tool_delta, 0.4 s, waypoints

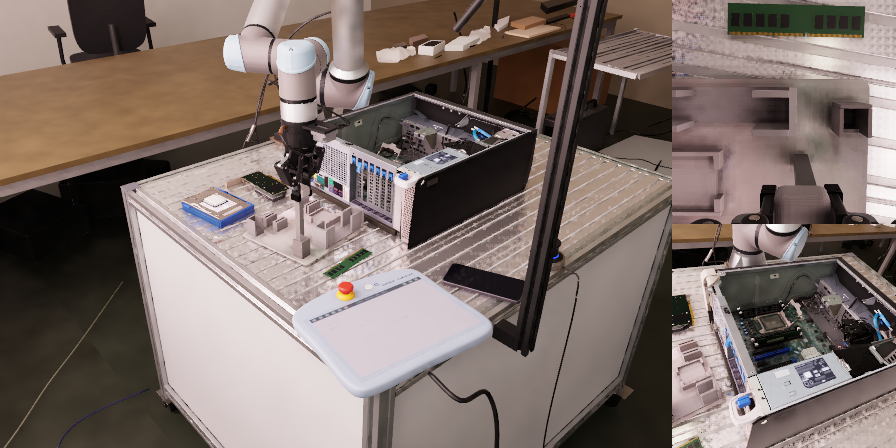R -76 615 1202, 0 100 -1, -64 -1 -77, 31. Camera 746, 0 50 87, 100 0 0

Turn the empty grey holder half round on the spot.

R500498503501500500469
